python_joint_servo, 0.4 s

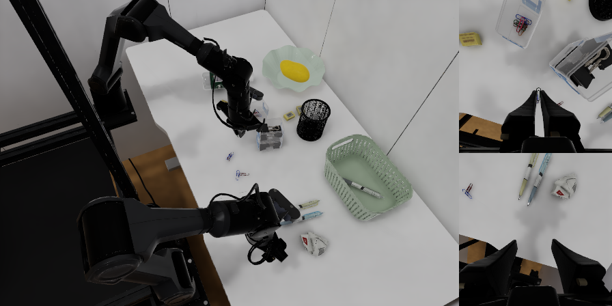R joints -4 72 -36 7 50 -25, 206 -296 108, 14 10 -99, 31 -95 -5, 64. L joints -44 116 -86 2 60 -73, 303 24 72, 4 -3 -100, 48 -88 5, 7. Camera 38 -514 883, 21 50 -84, 92 -40 -1
right.servo_j([-0.064, 1.254, -0.628, 0.120, 0.881, -0.438])
right.gripper.move(0.064)
left.servo_j([-0.761, 2.028, -1.508, 0.032, 1.045, -1.281])
left.gripper.move(0.007)

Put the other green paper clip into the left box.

left.servo_j([-0.597, 2.040, -1.576, 0.029, 1.093, -0.912])
left.gripper.move(0.001)
